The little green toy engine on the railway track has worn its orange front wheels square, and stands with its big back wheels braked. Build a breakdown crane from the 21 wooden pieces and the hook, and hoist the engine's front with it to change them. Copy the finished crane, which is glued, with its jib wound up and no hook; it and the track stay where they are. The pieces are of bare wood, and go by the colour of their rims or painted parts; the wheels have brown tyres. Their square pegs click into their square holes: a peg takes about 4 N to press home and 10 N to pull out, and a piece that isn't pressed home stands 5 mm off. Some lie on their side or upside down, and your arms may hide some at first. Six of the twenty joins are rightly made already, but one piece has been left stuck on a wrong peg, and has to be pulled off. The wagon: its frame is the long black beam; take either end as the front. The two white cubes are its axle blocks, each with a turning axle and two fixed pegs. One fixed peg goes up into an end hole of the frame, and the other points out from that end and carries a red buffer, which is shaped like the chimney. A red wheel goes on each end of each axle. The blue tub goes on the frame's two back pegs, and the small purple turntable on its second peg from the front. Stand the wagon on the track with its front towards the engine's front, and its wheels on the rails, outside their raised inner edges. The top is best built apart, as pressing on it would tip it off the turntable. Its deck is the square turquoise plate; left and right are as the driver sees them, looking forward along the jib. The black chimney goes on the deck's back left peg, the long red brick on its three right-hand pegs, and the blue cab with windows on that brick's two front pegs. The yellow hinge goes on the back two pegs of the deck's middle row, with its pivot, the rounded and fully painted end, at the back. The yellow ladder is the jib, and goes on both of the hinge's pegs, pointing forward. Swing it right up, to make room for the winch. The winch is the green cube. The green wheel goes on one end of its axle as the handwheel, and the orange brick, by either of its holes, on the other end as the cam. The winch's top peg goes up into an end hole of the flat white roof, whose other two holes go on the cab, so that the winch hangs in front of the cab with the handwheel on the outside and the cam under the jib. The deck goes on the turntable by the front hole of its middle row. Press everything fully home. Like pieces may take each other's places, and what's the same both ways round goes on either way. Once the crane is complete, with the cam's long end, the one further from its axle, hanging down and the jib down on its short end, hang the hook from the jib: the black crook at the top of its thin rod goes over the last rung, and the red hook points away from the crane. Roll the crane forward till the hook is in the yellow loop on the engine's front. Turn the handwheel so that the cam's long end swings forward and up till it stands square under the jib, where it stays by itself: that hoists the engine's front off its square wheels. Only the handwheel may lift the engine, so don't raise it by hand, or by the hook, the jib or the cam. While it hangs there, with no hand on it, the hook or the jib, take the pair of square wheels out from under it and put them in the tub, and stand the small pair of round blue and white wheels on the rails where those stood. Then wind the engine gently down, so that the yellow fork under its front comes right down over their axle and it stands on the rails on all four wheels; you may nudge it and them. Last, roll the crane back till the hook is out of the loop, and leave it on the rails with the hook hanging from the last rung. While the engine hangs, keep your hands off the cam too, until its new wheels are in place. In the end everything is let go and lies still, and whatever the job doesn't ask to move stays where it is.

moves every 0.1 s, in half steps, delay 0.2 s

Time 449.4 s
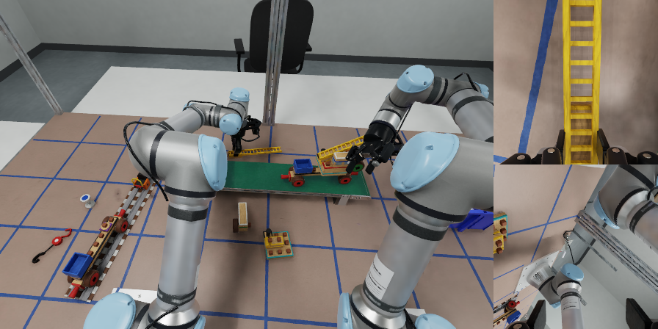C548 R582650371444534425539431439072 L487716457492600498518500402031

L500498500
hold
hold
hold
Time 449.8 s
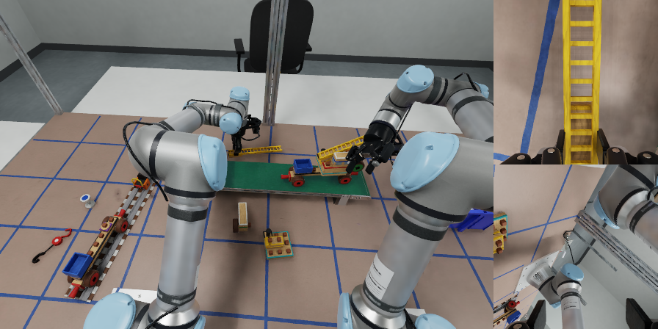C548 R582650371444534425539431439072 L487715458492600499518500402031

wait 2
L509484487
L530432457
L558360408500502498490
L585286350502504498490
L574312367
L580278322
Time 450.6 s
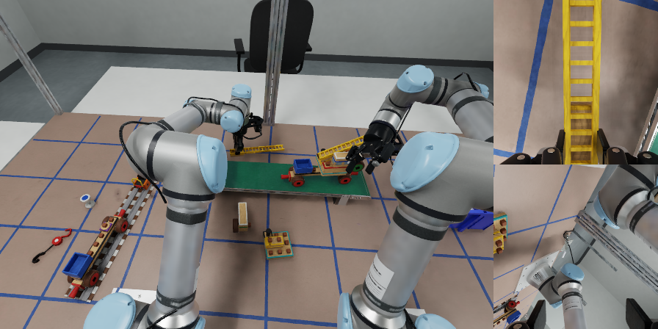C548 R582650371444534425539431439072 L490708453492600499518500402031

L558336362
L558312322500504498490
L542360362
L541342330
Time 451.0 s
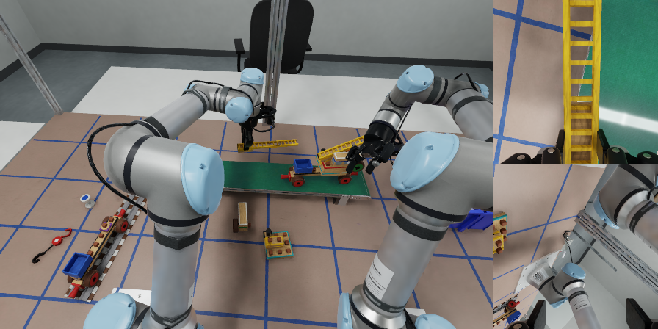C548 R582650371444534425539431439072 L500683435493600500516501401031

L534346322500504498490
L526368339
L517404380
L509442423
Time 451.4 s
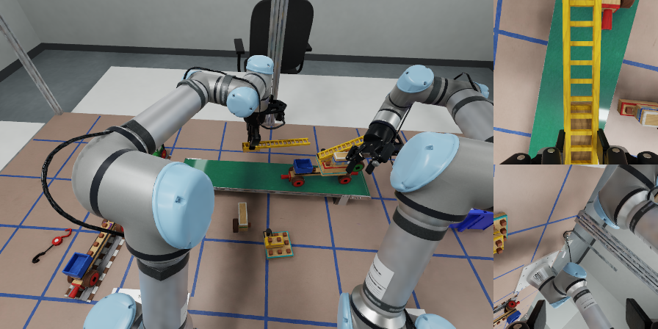C548 R582650371444534425539431439072 L505665416494600500515501401031

L504470457
L502486480
L501494490
L502496496
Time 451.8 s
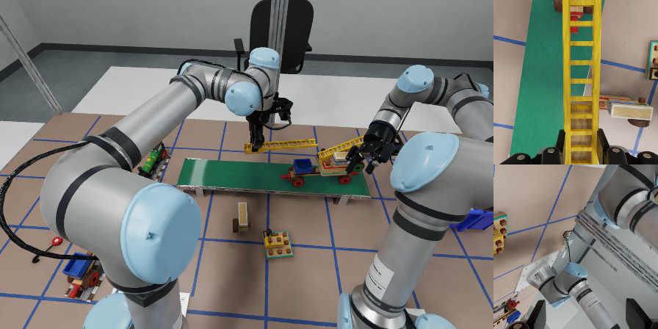C548 R582650371444534425539431439072 L506656404494600500514501401031

hold
hold
hold
hold
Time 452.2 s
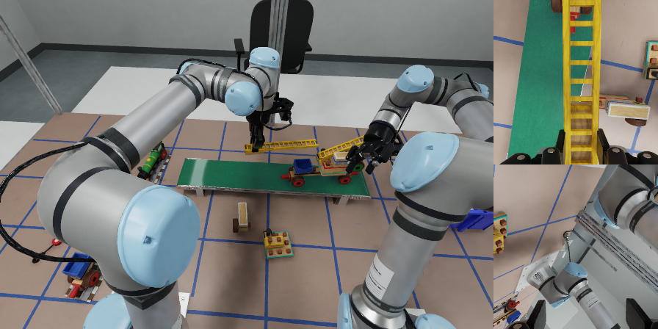C548 R582650371444534425539431439072 L506655403494600500514501401031

L507512493
L529544469
L558592428500502498490
L583646378
L599690326500504496490
L579660350
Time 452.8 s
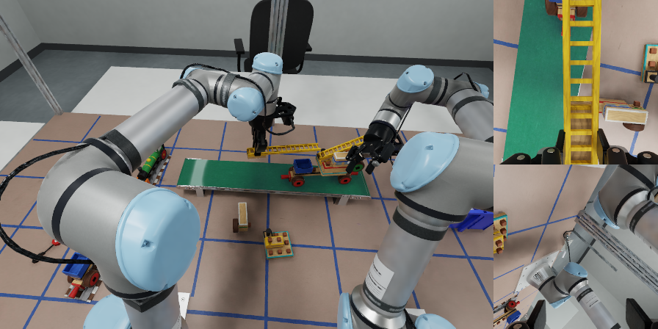C548 R582650371444534425539431439072 L510659400494600500514501401031

L574676319
L560680296500504496490
L541642334
L530644319
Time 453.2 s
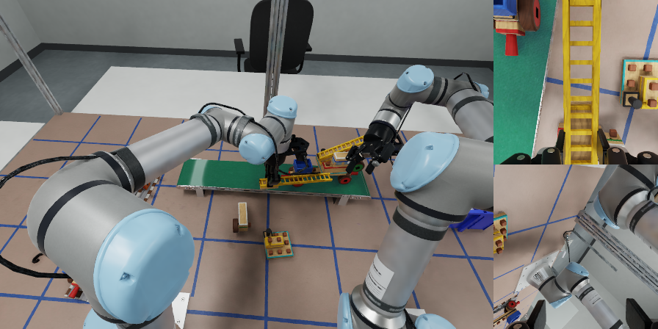C548 R582650371444534425539431439072 L521680381496600500513501401031

L515628330
L507606355
L502576393
L498546434
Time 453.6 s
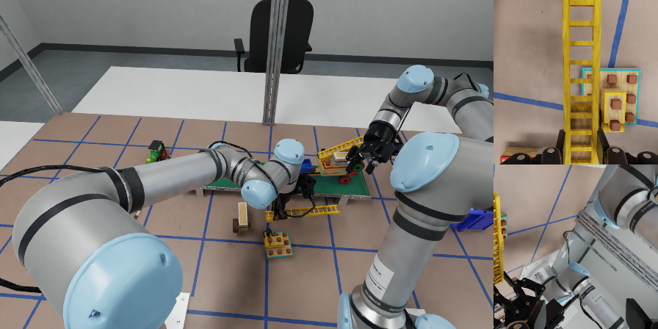C548 R582650371444534425539431439072 L525697360497600500512500401031

L499526464
L498514482
L497508490
L497504494
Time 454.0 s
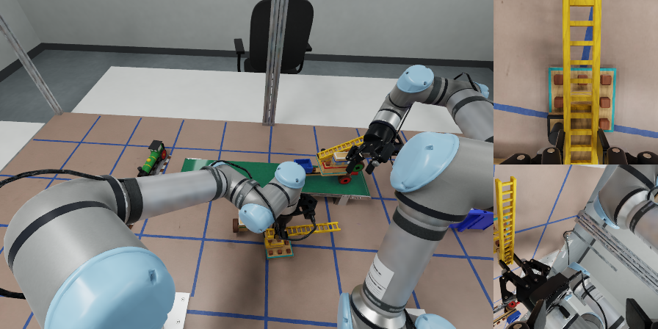C548 R582650371444534425539431439072 L525704350497600500511500401031

L498502498
hold
hold
hold
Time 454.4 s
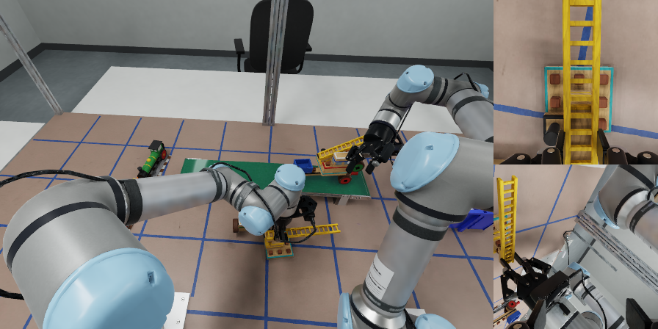C548 R582650371444534425539431439072 L525705349497600500511500401031

L500504502
L500508502500502498490
L500512502
L498514500
L498516500
L498516500
L498514500
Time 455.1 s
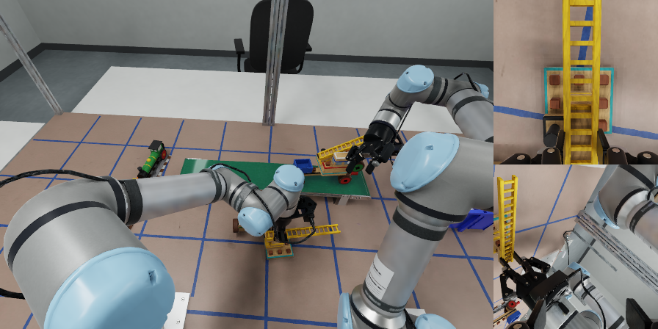C548 R582650371444534425539431439072 L525706349498600500511500401031

L498512500
L498510500
L500510500
L500508502
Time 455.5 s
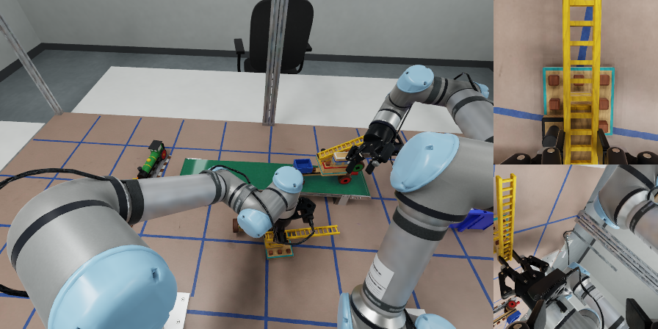C548 R582650371444534425539431439072 L525707349498600500511500401031

L500508502
L500508500
L500506500
L498506500
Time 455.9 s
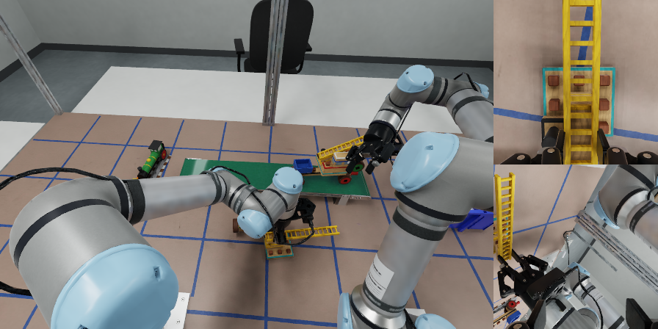C548 R582650371444534425539431439072 L525708349498600500511500401031

L498504500
L498504500
L498504500
L498504500
L500504498
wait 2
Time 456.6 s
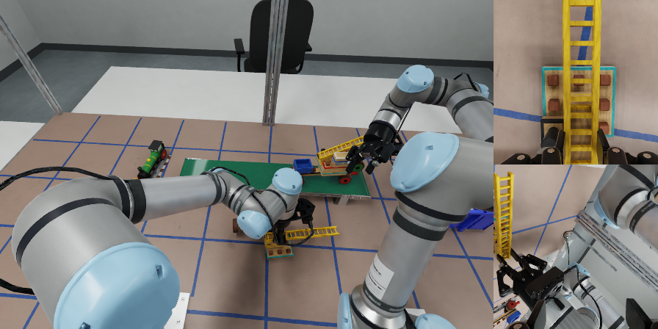C548 R582650371444534425539431439072 L525709349498600500511500401031

L502500500
L502500502
hold
L502502502
L500502502
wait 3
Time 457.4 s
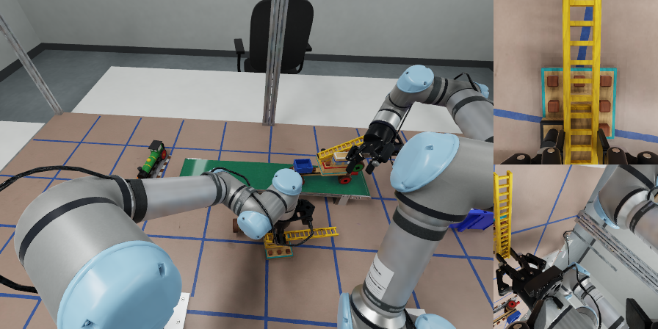C548 R582650371444534425539431439072 L525710349498600500511500401031

hold
L500502500
hold
L500504500
L500504500
L500506500
L500506500
L500506500
L500508498
L500508498
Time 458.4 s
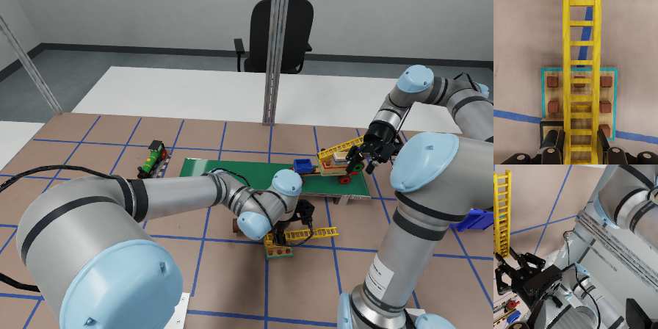C548 R582650371444534425539431439072 L525710349498600500511500401031

L500508498
L500506498
L500506498
L500504498
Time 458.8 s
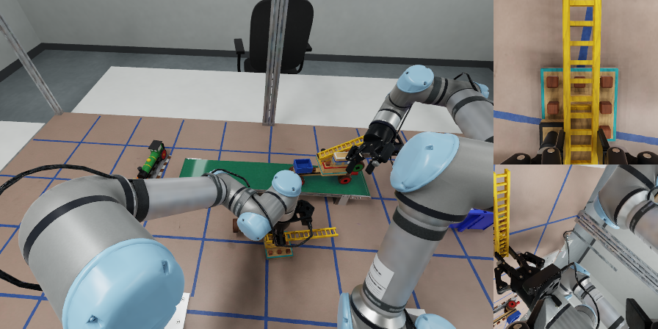C548 R582650371444534425539431439072 L525711349498600500511500401031

L500504498
hold
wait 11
L500500500500500500517
L500500500500500500517
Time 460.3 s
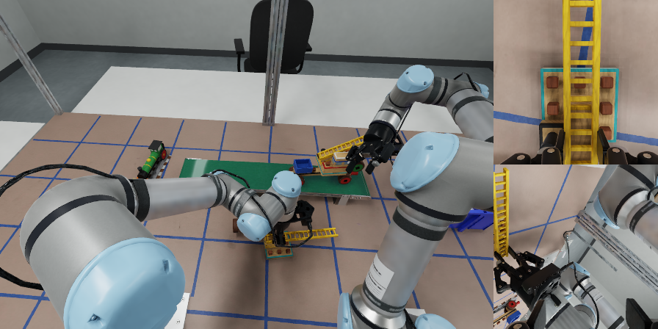C548 R582650371444534425539431439072 L525712349498600500511501401031

L500500500500500500517
L500500500500500500517
L500498500500500500516
L500494500
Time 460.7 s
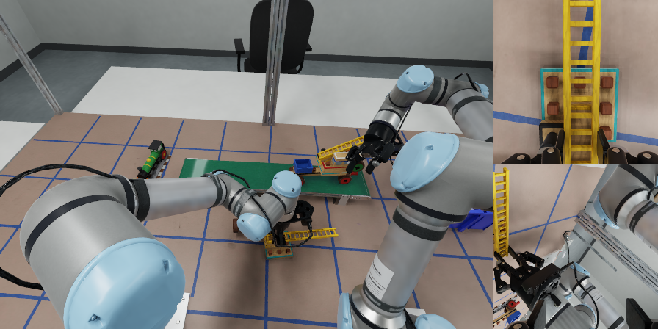C548 R582650371444534425539431439072 L525712349498600500511500401038

L500482500
L500470500
L502466502
L502460502
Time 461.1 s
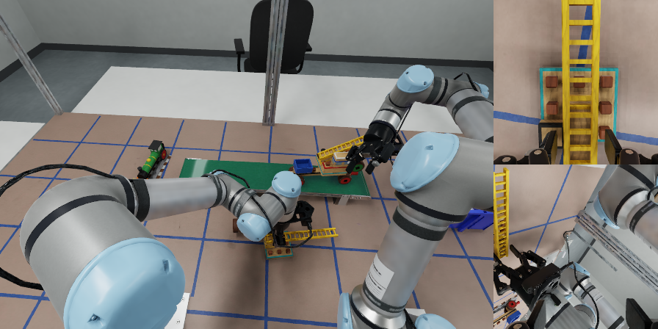C548 R582650371444534425539431439072 L525711349498600500511500401048

L502456502
L502460502
L502456502500500500524
L502454502500500500524
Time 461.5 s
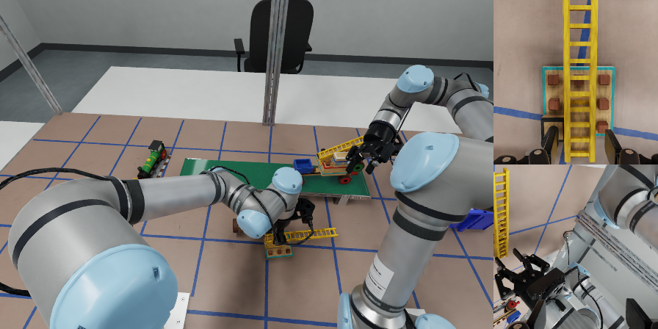C548 R582650371444534425539431439072 L525707349498600500511500401048

L502458502500500500524
L502466502500500500524
L502478500502500500515
L502486500
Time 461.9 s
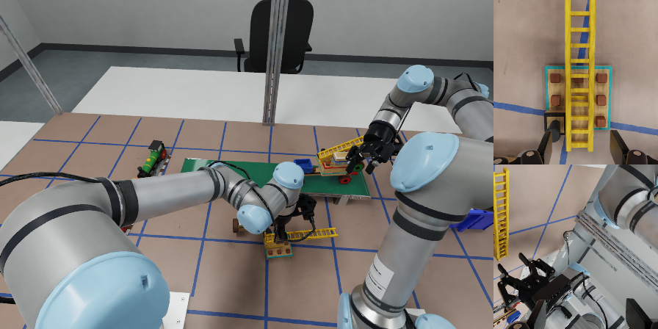C548 R582650371444534425539431439072 L525703349498600500511500401064

L502490500
L502494500
L502494500
L502496500
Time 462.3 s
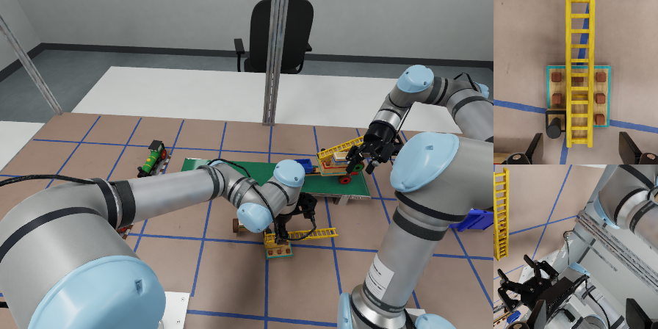C548 R582650371444534425539431439072 L525701349498600500511500401072

L502496502
hold
hold
hold
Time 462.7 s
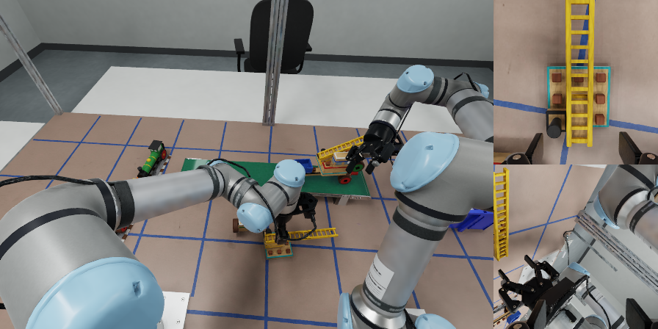C548 R582650371444534425539431439072 L525700349498600501511501401072

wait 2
L500502500498502500500
L500504500496506500500
L502506502494512501500
L504510504490518501500
L507512507486526501500
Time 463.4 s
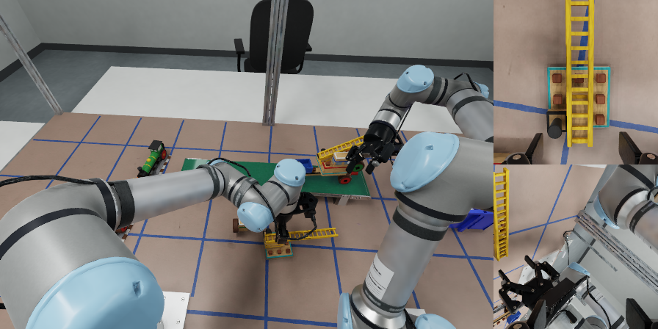C548 R582650371444534425539431439072 L525700349498600500510501400072

L509514509482534502500
L509516511478540500500
L511518513476548498500
L511520515472554497500
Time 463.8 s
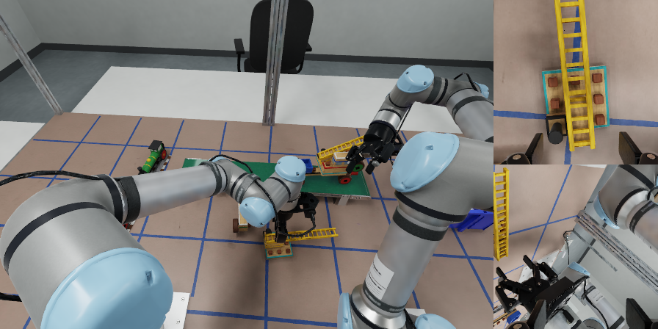C548 R582650371444534425539431439072 L526701350497600495500495400072

L514520517469558495500
L514520519467562491500
L514520519465566487500
L516520521462568483500
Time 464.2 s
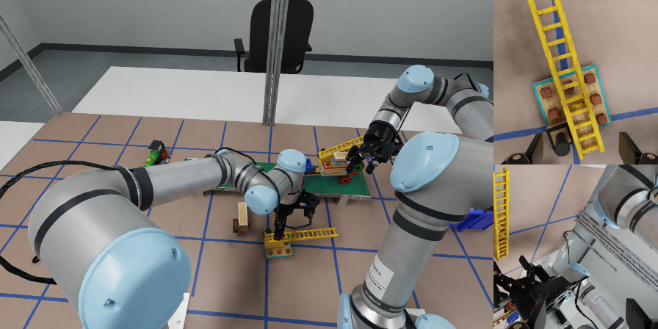C548 R582650371444534425539431439072 L527703351496599485478484404072

L516520523460570480500
L516520523460570476500
L516518525459568472500
L516516525459566470500
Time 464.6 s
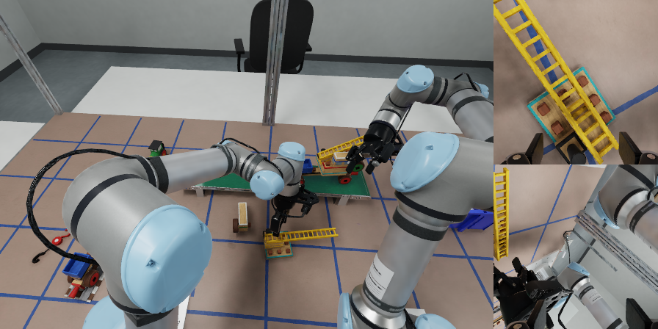C548 R582650371444534425539431439072 L529706354496596471451473417072

L516516527461564465500
L514514527462562461500
L514512527464558459500
L514512527466554457500
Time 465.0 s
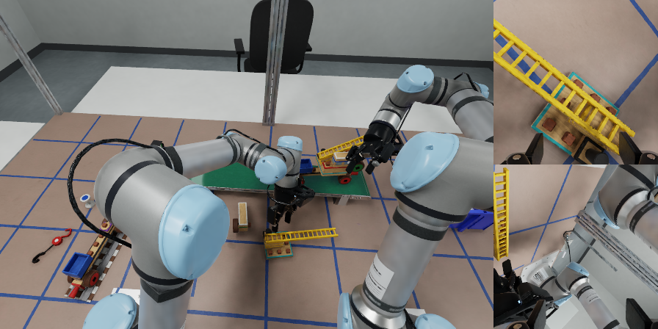C548 R582650371444534425539431439072 L531708357497590456427468440072

L514510527468550457500
L514510527470546457500
L512508527472542456500
L512506525474536458500
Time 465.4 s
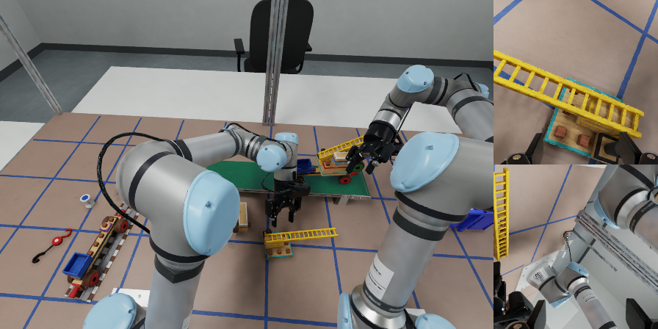C548 R582650371444534425539431439072 L533709360500583444410475463072

L510506523478532462500
L508504521481526466500
L508504517485522471500
L505504516488516477500
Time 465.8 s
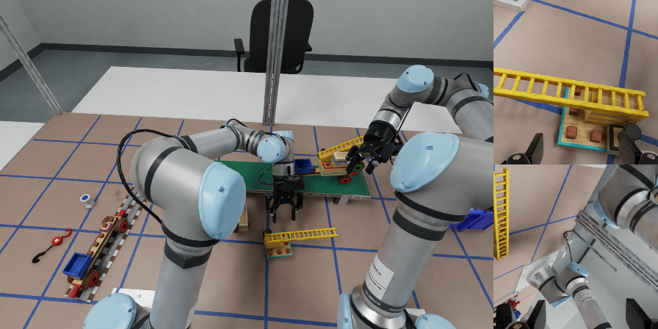C548 R582650371444534425539431439072 L534709363504576435403488480072

L505504512490512483500
L503504508495506488500
L500502504497504494500
hold
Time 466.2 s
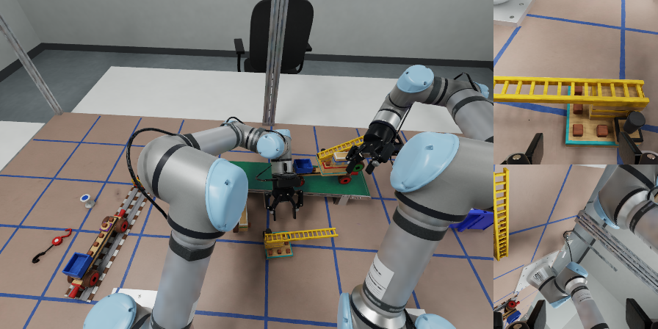C548 R582650371444534425539431439072 L535710365507572431401498488072

hold
hold
hold
R500484500496504496500
